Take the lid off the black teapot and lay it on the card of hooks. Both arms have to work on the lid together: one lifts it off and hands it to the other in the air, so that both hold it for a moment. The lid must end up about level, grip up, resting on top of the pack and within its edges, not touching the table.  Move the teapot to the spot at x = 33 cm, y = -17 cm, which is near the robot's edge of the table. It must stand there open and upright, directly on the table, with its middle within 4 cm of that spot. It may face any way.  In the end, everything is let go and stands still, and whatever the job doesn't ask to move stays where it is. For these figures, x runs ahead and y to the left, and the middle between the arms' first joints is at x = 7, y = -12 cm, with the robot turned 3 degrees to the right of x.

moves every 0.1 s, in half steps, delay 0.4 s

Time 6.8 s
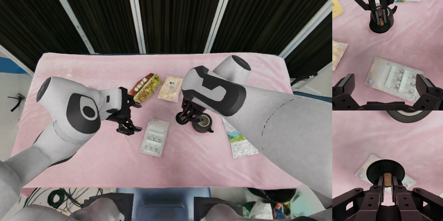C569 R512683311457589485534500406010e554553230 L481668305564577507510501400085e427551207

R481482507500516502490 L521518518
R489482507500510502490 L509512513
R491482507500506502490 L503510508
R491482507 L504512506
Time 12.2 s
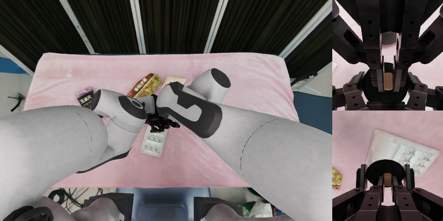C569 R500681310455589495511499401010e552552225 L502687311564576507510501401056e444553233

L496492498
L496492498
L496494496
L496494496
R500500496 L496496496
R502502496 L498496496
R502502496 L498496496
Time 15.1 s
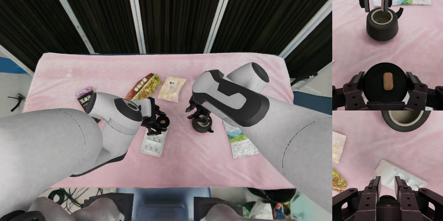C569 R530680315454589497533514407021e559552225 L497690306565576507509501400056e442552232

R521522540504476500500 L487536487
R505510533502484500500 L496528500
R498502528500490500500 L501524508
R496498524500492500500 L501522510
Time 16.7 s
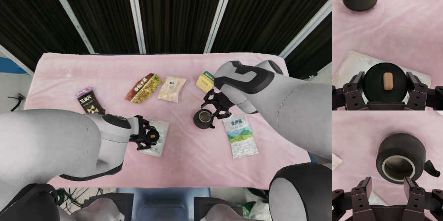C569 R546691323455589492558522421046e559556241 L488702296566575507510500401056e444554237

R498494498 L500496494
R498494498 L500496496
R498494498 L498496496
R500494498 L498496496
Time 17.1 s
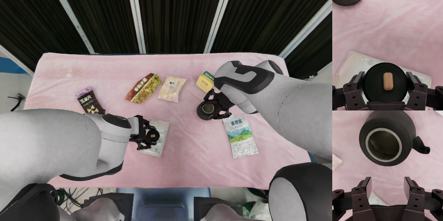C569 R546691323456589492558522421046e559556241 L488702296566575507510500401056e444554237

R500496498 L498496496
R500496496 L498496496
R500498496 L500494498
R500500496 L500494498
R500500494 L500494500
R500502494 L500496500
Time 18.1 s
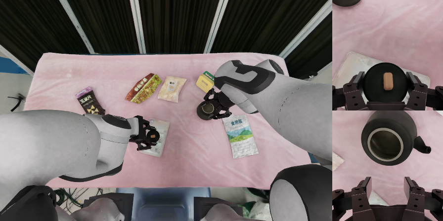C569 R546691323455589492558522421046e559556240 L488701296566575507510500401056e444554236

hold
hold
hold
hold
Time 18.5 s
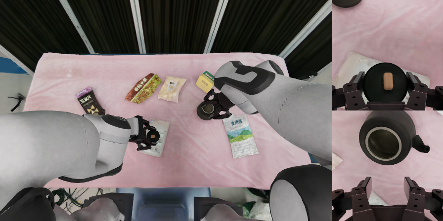C569 R546691323455589492558522421046e559556240 L488701296566574507510500401056e443553236

hold
R505504518500492500500
R507506537500484500500
R513510569500470500500
R518518600500458502500
R510550599498460502500 L500518500
R499582586496466500500 L500532500
R488600555496478500500 L502546500498500500490
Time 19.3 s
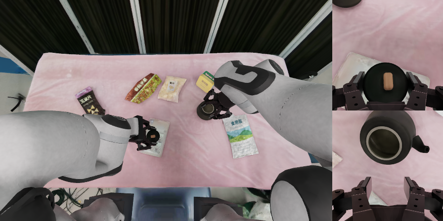C569 R546689324456589490562522425046e559557242 L488701296566574507510500401056e443554236

R476600530496486500500 L502560500
R475580518496492502500 L504560502
R476558520 L507556509
R482536525 L509542515
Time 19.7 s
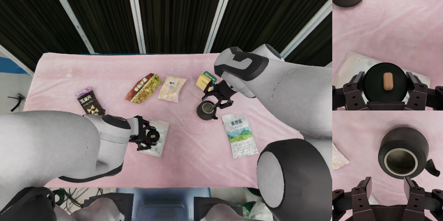C569 R548694334459590484573523436046e558562251 L488702295566575508511501401056e444554237

R484532525 L509528517
R488528525 L509520517
R488526525 L509514515
R490524525 L509512515
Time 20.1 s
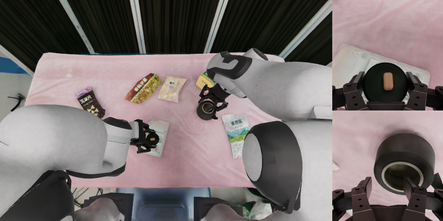C569 R546701333460589480576520438046e557566257 L487709294565575506511499401056e447556242

R490524527 L509512513
R490524523504500502460 L507512511498502498526
R495518518502500502460 L503512508498500500526
R497510512502500502460 L502510504498500500526
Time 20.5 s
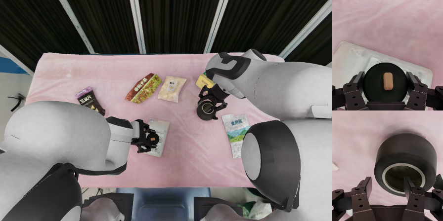C569 R545702333460589480576520438046e556566258 L487709294566575506511499401056e448557244

R500502506500500502470 L500504502498500500520
R502496502502500500482 L500500498500500500508
R500494496500500500482 L500496498
R500494496500500500482 L500494498
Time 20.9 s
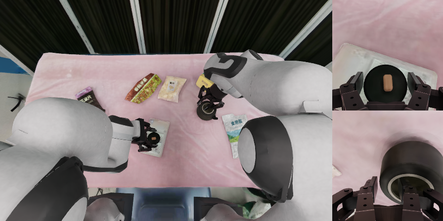C569 R544705336459589481576522439018e556568260 L488711296566575506510499401074e449558246

R500494496 L500494498
R500496496 L498494498
R500496496 L498494498
R500496496 L498494498
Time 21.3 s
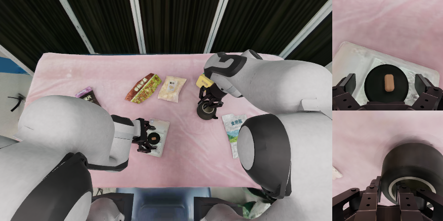C569 R544705336458589481576522439018e557568260 L488711296566575506510499401082e449558245

R500496496 L498494498
R500472496 L490472497
R500450496 L480448496
R491416483 L458404505500500502500
R482388469498498500490 L435368509498500506500
R456396420496492498490 L418350544499498512500
R431416376496488496490 L412348573501496518500
R406448336494484496490 L419366584500494520500
R394470315494482494490 L427392587498494522500
R396490313497482492490 L446428570496496520500
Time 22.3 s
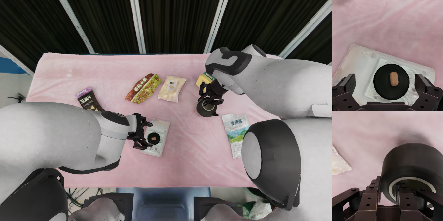C569 R542695337457589482576525440018e557564254 L482699300564577504508498400082e442554236

R402500320501484492490 L462454553495498516500
R405510326501484492490 L478480528493500511500
R405516330502486494490 L487496511493500508500
R412518349502488496490 L492504501492500505500
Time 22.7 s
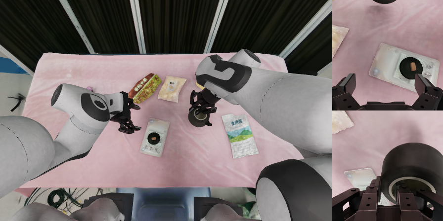C569 R526689315458588476582525448018e555557240 L470679313557582508510502401082e432550222

R420518363502490496490 L494506498492500505500
R444512397502494496490 L494506498492500505500
R462506425 L494506498492500505500
R481498456 L494504500494500504500
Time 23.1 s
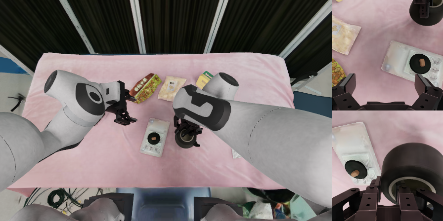C569 R511692291463588472587523457018e553553229 L469676317554583508510503401082e432550221

R494494477 L496504504
R499492488 L498504504
R501490492 L498504504
R501490492 L500504502
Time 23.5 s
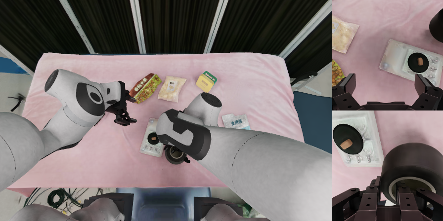C569 R503695278465589470590523462018e552552224 L468676316553585506510501401082e432550221

R501490490
R501492490
R499494492
R498496494
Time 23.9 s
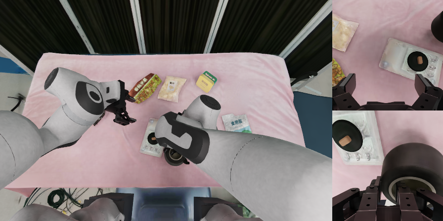C569 R503695278465589470589523461018e552551223 L467677317553585505510500401082e432550222

hold
hold
R500502504
R500504504
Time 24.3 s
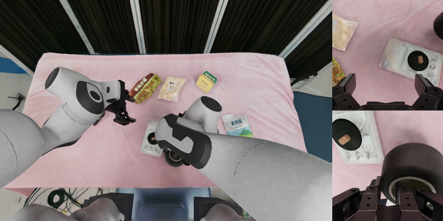C569 R503694277465589472589522460018e552551221 L467677317553585505510500401082e432550222

R500504504
R500504504
R500504504
R500504502
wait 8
R498500504
R498498506
R498498506
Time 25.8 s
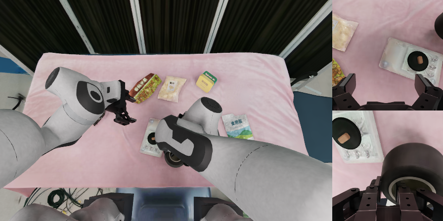C569 R503694276465589472589522459018e553551220 L468677317553585505510500400082e432550222

R500498504
hold
hold
hold
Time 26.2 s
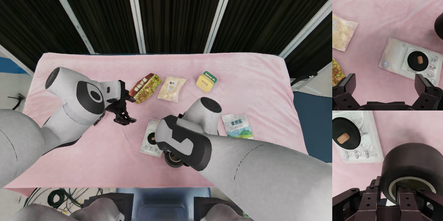C569 R503694277465589472589522459018e552551221 L468677317553585505510500400082e432550222

hold
R500518498
R500536498
R500552500
R500564500
R498558500
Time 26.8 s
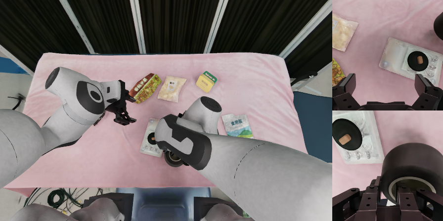C569 R503694277465589472589522459018e552551222 L468677317553585505510500400082e432550222

R496548502
R494530504
R494514506
R494504504
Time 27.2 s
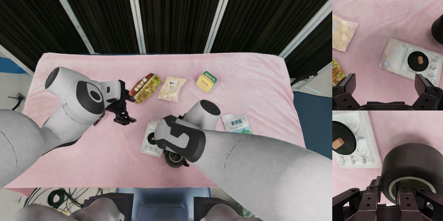C569 R503702277465589472589522459018e550553227 L468677317553585505510500400082e432550222

R496504500
R496504500
R496504500
R498504500504500500524
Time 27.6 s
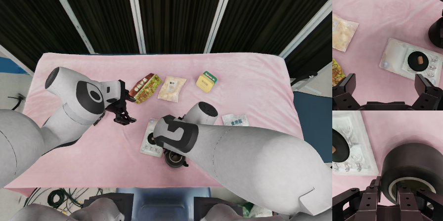C569 R503705277465589471589522459018e547554232 L468677317553585505510500400082e432550222

R498504500502500500524
R498504498502500498524
R500504496500500498516
R502500496500500500505
R502494498
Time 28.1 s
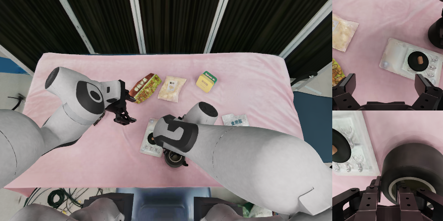C569 R502705278464589472588523459026e547554232 L468677317553585505510500400082e432550222

R512474505
R519452512
R532420523
R544388530
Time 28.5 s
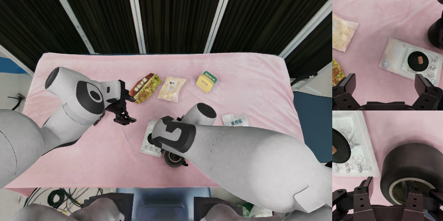C569 R502706277465589472589522460042e547554231 L468677317553585505510500400082e432550222

R544384526
R539394517
R530426502
R521454492
R519474485494502496500
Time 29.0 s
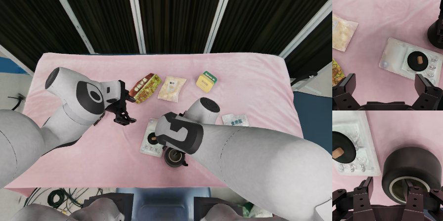C569 R506698282465589473589523461042e550553227 L468677317553585505510500400082e432550222

R520484481494502496500
R520486481494502496500
R519486483494502496500
R517484485
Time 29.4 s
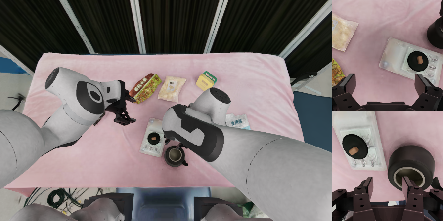C569 R507690284463589474588526461042e554551220 L468677317553585505510500400082e432550222

R513486489
R507488492
R502494494
hold
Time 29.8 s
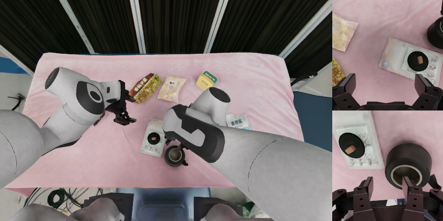C569 R508690283464589472589523460042e555551219 L468677317553585505510500400082e432550222

hold
R498504502
R498504504
R498504504
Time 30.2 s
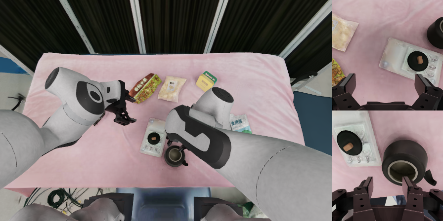C569 R509688282464589473588523459042e556550217 L468677317553585505510500400082e432550222

R498504504
R498504504
R498504504
R498504504
R498504504
R498504504
R498504504
R498504504
R498504504
R498504504
R498502504
R498502504
R498500504
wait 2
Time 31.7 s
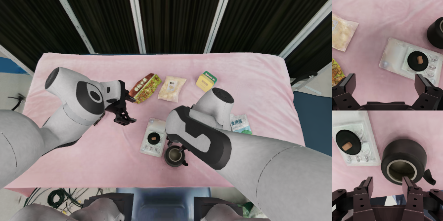C569 R510688282464589472588523459042e556550217 L468677317553585505510500400082e432550222

hold
hold
hold
hold
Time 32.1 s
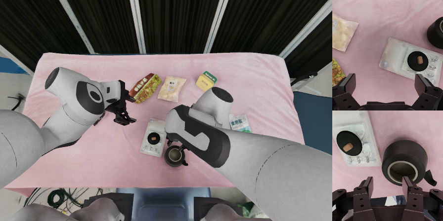C569 R509688282464589472588523459042e556550217 L468677317553585505510500400082e432550222

hold
hold
hold
hold
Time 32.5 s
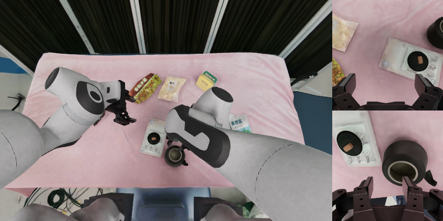C569 R509688282464589472588523459042e556550217 L468677317553585505510500400082e432550222

hold
hold
hold
hold
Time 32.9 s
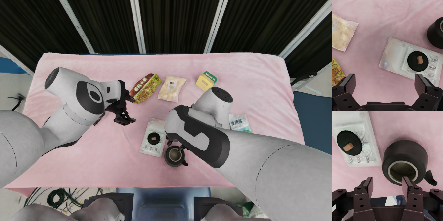C569 R509688282464589472588523459042e555550217 L468677317553585505510500400082e432550222

hold
hold
hold
hold
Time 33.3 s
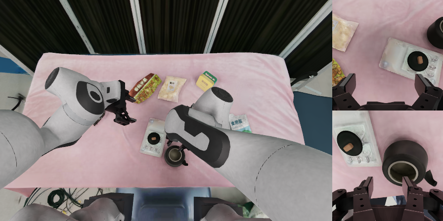C569 R509688282464589472588523459042e555550217 L468677317553585505510500400082e432550222

done
